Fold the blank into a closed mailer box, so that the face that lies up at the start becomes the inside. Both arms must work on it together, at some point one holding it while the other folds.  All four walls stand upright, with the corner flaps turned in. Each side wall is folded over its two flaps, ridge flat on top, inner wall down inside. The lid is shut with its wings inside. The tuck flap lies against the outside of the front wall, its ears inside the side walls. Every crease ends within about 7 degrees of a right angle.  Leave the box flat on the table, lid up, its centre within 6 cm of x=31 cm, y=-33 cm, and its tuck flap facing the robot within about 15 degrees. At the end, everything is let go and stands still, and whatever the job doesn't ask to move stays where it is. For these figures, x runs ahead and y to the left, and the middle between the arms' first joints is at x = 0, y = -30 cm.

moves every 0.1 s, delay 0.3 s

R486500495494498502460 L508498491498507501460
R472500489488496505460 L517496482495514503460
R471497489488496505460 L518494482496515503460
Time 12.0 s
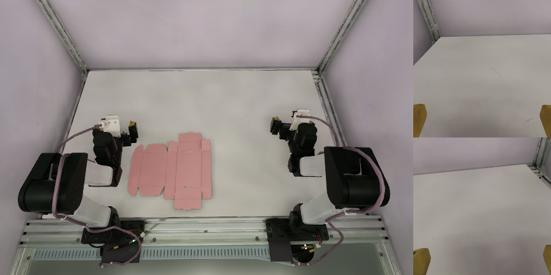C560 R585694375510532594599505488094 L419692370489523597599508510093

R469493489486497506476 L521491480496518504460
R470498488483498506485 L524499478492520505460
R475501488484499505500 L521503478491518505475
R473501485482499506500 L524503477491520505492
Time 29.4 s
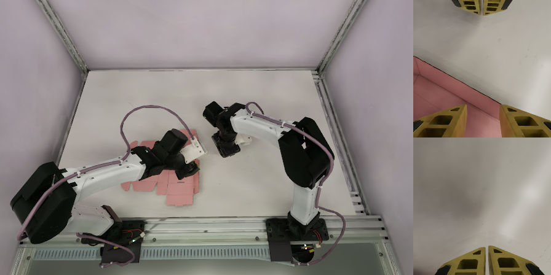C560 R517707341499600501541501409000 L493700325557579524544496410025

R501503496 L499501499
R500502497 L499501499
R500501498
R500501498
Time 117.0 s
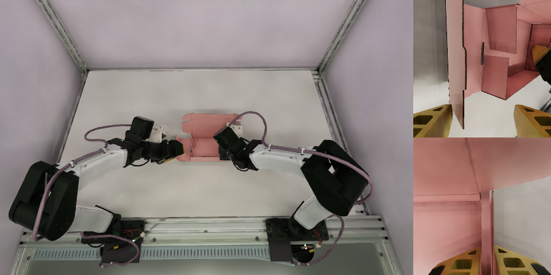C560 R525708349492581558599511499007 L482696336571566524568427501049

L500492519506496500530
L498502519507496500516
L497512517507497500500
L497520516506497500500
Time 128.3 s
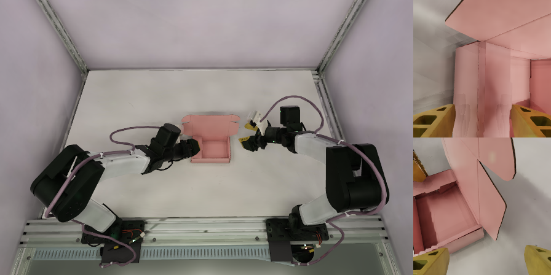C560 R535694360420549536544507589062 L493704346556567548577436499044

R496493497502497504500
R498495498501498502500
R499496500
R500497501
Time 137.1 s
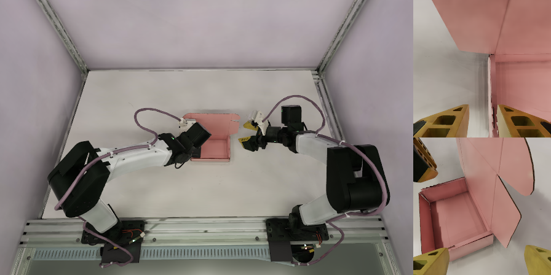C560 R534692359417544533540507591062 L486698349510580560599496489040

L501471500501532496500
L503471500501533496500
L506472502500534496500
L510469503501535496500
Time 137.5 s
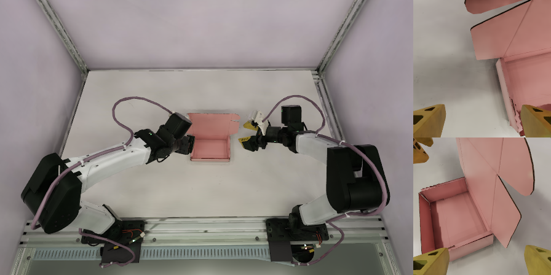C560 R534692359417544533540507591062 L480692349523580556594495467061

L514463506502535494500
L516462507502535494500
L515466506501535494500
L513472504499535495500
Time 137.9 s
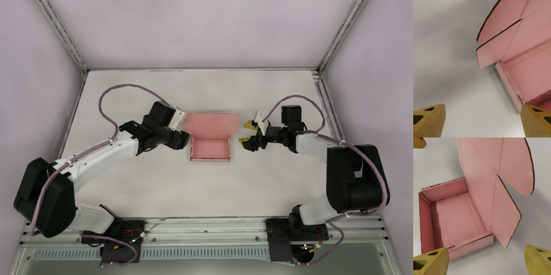C560 R534692359417544533540507591062 L478686352537580548583494445061

L512474502499535496500
L512473501499534495500
L512472500499534494500
L511472498498534494500
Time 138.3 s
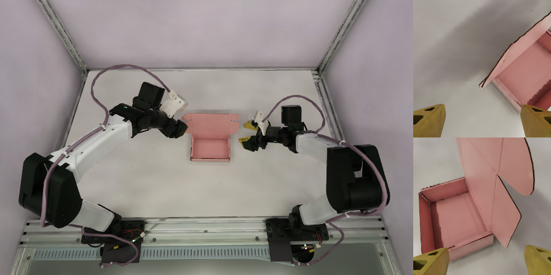C560 R534692359417544533540507591062 L478679358549578539568494427061

L510479492498527495500
L509485486497519495500
L508490481496513495500
L507490485497509495500
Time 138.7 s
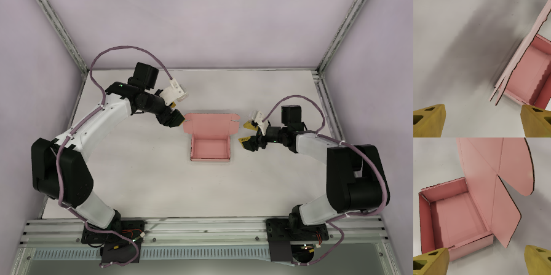C560 R534692359417544533540507591062 L478673363558577526547494412061

L507488489498507494500
L507488492498505494500
L506489493499504495500
L504492495499502496500
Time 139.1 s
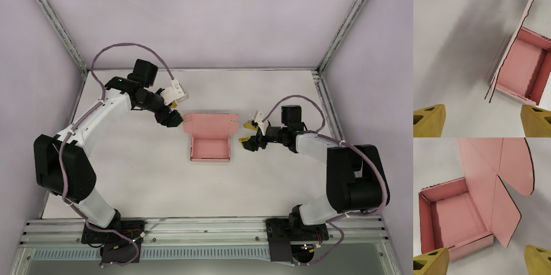C560 R534692359417544533540507591062 L478673361560578519538493408061

L503495496499501497500
L501497498
L500497500
L500498500
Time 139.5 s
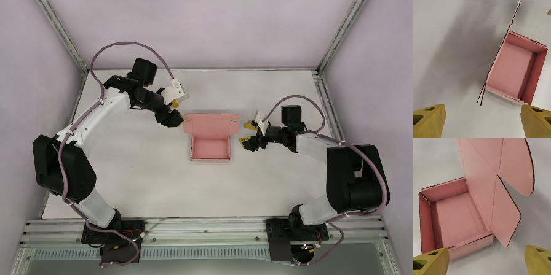C560 R534692359417544533540507591062 L480670359564575515534490407061

L499498501
L500498501
L500498500
hold
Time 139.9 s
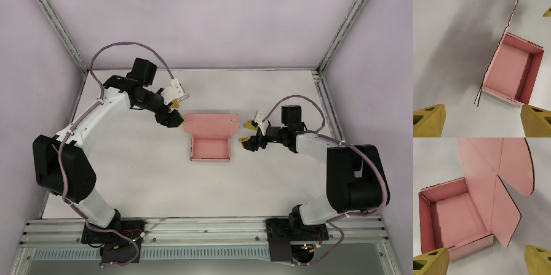C560 R534692359417544533540507591062 L480670359565575515534489406061

hold
hold
hold
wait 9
R493504492500496496495
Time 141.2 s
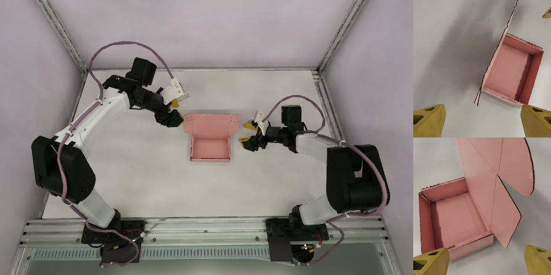C560 R534692359417544533540507591062 L480670359565574515534489407061

R486508484499493492495
R481510477499490488495
R479510475499489486495
R481509477500489484495
R482510478500490483495
R483512477499490483495
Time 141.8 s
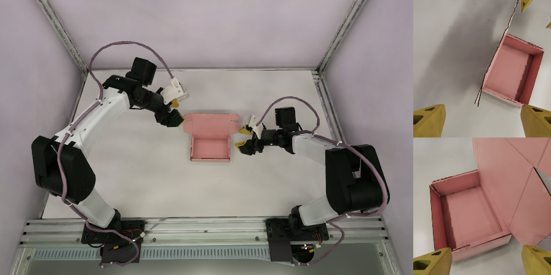C560 R528695353418551524532507595055 L480669359565574516534490407061

R483513477499490483495
R491509485500493487495
R491510490500494488495
R491512493500495489495
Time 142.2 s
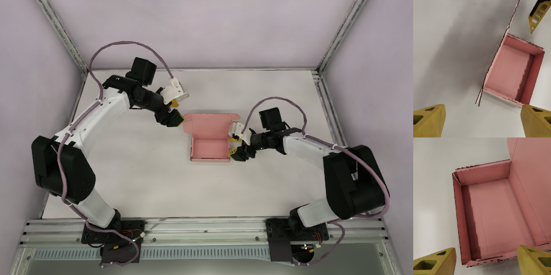C560 R522697346423562514522505598049 L480669359565574516534490407061

R488513493500494489495
R492514494499495491495
R496516497498496491495
R496515500498497492495
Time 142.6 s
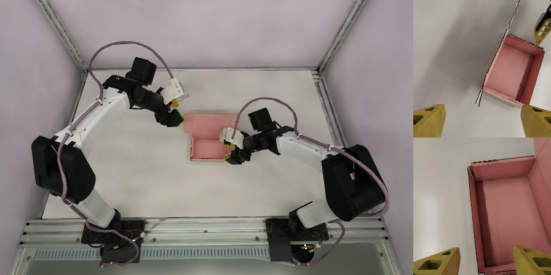C560 R518698342428569509515503599042 L480670359565574516534490407061

R494514500499496492495
R494514499499496493495
R495513499499496493495
R495514500499497493495
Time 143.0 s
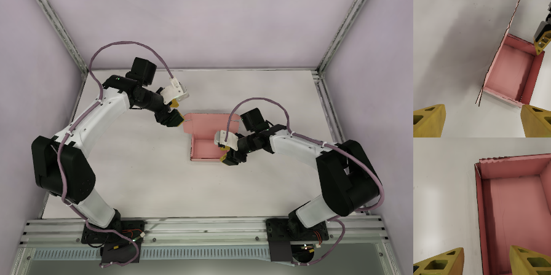C560 R515701341432573505511503599035 L480670359565574516534490407061

R495513500499497493495
R497511499499498494500
R499509499499498495500
R501508499499499496500
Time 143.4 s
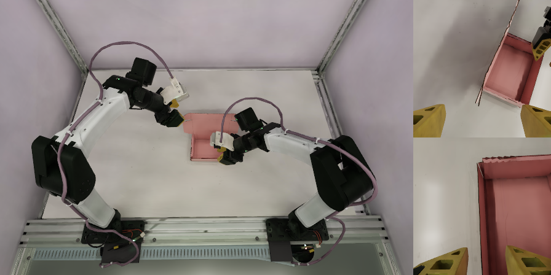C560 R513702341435576503508503600029 L480670359565574516534490407061

R501508500499499497500
R501508500499499497500
R500508499499499497500
R500507499499499497500
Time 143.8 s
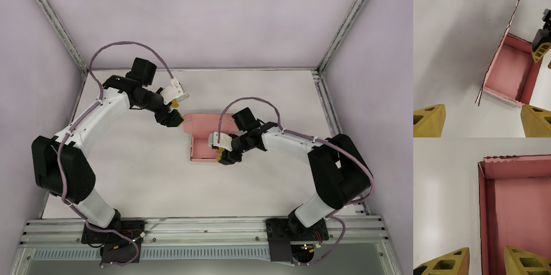C560 R512703341436577502507503600027 L480670359565574516534490407061

R500504499
hold
hold
hold
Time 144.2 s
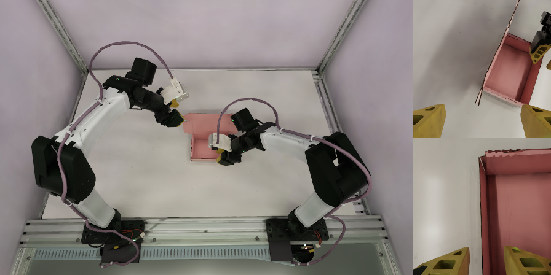C560 R512705341438579501506503600027 L480670359565574516534490407061

R497504500
R494508500
R492511500
R490511502
R489510505501501502500
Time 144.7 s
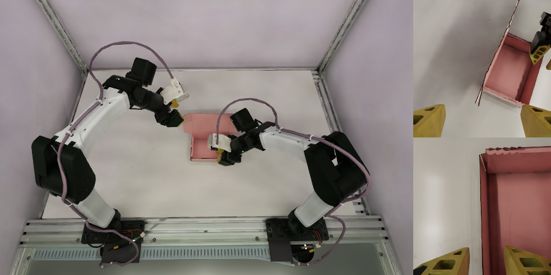C560 R512706340439579500506504600027 L480670359565574516534490407061

R489510506501502503500
R491507506501502503500
R493501506502502503500
R495498505502502503500
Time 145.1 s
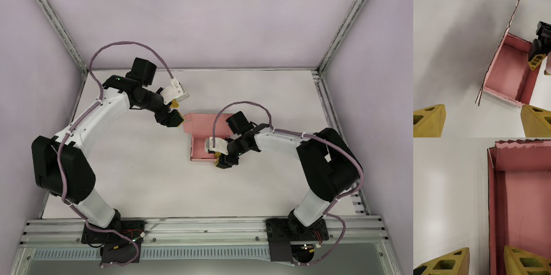C560 R510710339441581497503506600027 L480670359565574516534490407061

R496498505502502503500
R496498505502502503495
R496498505502502503495
R497499503501502502495
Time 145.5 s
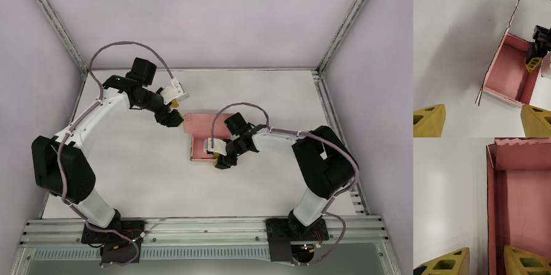C560 R509711339441580497503506600027 L480670359565574516534490407061

R499500501500502501495
R500501499500501501495
R501502497500500500495
R502502496499500500495
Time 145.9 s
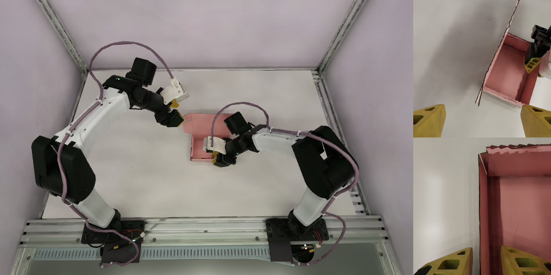C560 R508710341439579500505504600020 L480670359565574516534490407061

R502501497499500499495
R501500498500500500495
R501500499500500500495
R501500499500500500495
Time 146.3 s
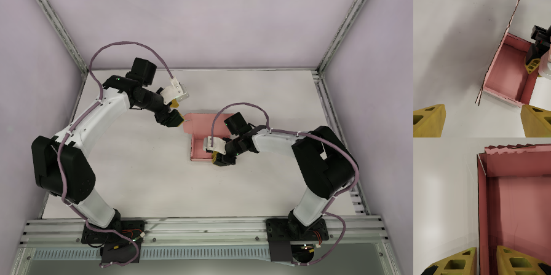C560 R508711341439579500506504600013 L480670359565574516534490407061

R500498500500500500495
hold
hold
hold
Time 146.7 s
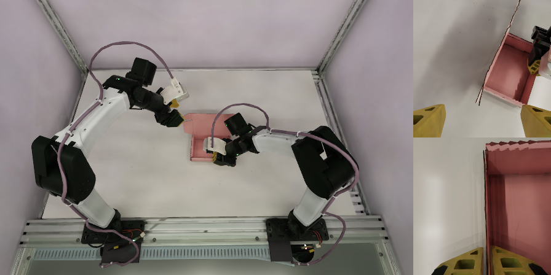C560 R508711340439579500506505600002 L480670359565574516534490407061

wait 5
R500499500500499500521
R500499500500499500521
R500498500500500500514
hold
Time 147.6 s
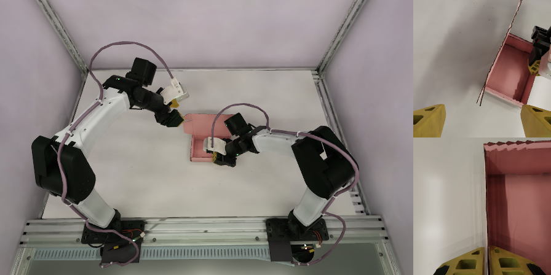C560 R508711340439579500506505600008 L480670359565574516534490407061

hold
hold
R502493501
R504487501
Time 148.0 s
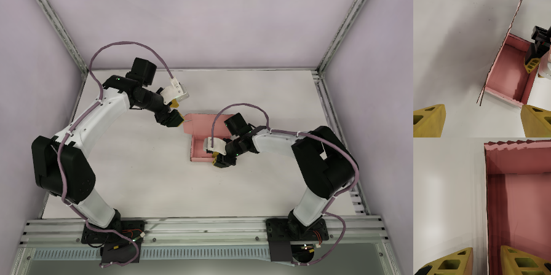C560 R509711340439579500506505600021 L480670359565574516534490407061

R506482502
R507479503
R509480503
R510481503
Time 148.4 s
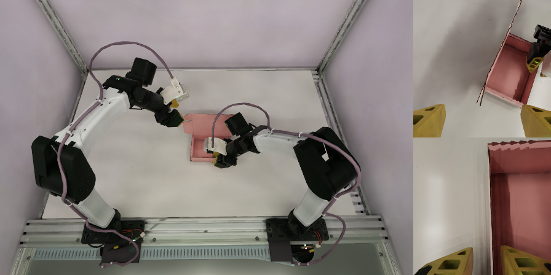C560 R509709339439579499506505600021 L480670359565574516534490407061

R521482505500504505500
R530482507500508511500
R538483508501512515500
R539487504500512518500
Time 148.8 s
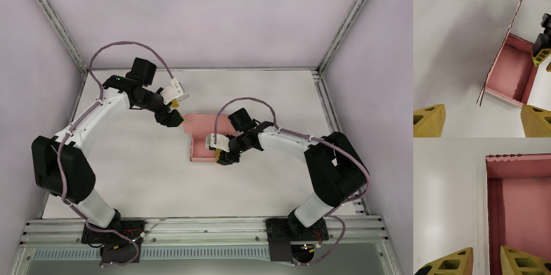C560 R512703341439579502507503600021 L480670359565574516534490407061

R532486508501511519540
R529484514503510521540
R520484521504509521522
R513487523505508519500
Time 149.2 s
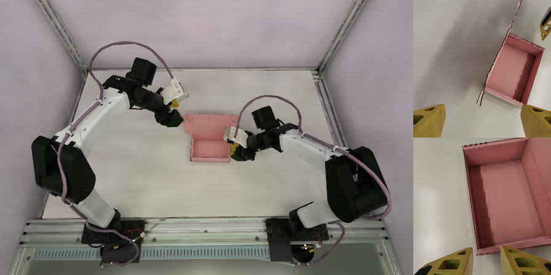C560 R525698343432572512522505597031 L480670359565574516534490407061

R505490523505506517500
R501494516503503513500
R500499514501503511500
R500502513499503510500
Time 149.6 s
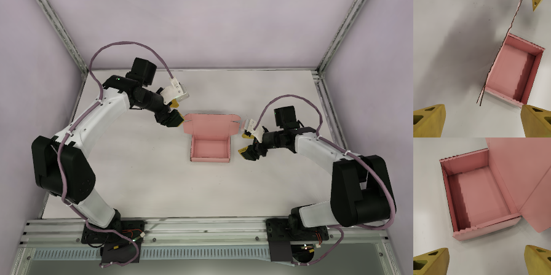C560 R534693351423559525534505594061 L480670359565574516534490407061

R501504514499504510500
R502504513499504509500
R502504511499503508500
R501505510499503508500
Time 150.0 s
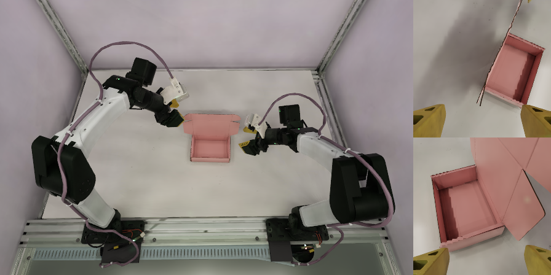C560 R534691355420553529537506593061 L480670359565574516534490407061

R502506510499503508500
R502506510499503508500
R502507506499502506500
R501507503499501505500
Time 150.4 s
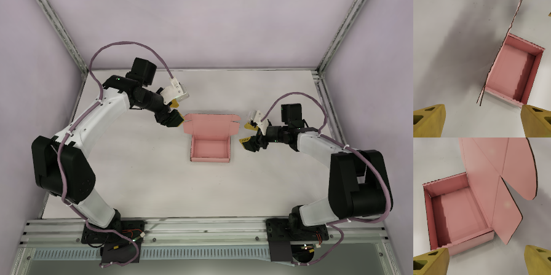C560 R535690358419550532540506591061 L480670359565574516534490407061

R500507501498500504500
R500508500498500504500
R500508500498500504500
R500508500498500504500
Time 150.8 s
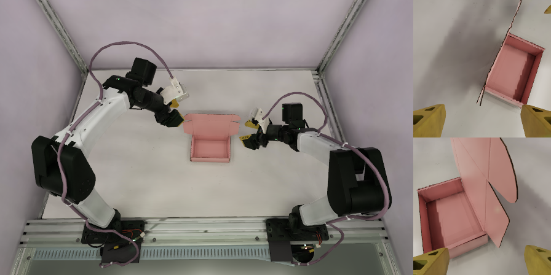C560 R535690360419547534542507590062 L480670359565574516534490407061

R500507499498500503500
R500503500
hold
hold
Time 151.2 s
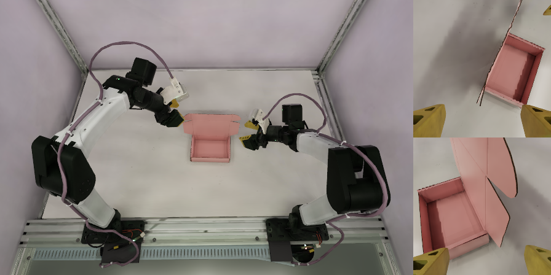C560 R535692360418546534542510590062 L480670359565574516534490407061

hold
R501502499
R501502499
hold
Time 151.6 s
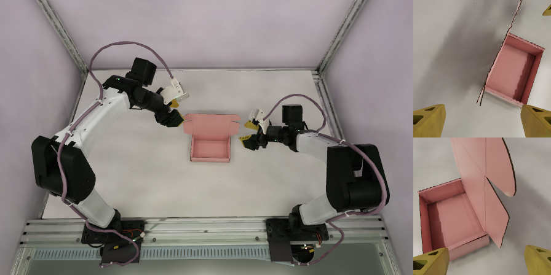C560 R535692360417544534542510590062 L480670359565574516534490407061

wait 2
R495504501 L502504501
R491507503 L505508501500501500500
R487509505 L508512501501502500500
R485508506 L510514503
R485506508501501499500 L512514503
R488506509501503498500 L511513504
R490505510501503498500 L509513504501501501500
